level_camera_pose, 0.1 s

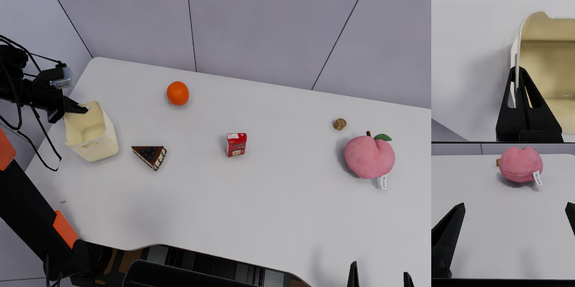R 326 553 -9, 21 2 98, 98 0 -21, 94. L -362 566 387, 53 82 21, 35 1 -94, 2. Camera 668, 0 89 45, 100 0 0
R581638248521502598598500479094 L409642347553582521535501406002

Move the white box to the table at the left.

L410642347554582520535500406028
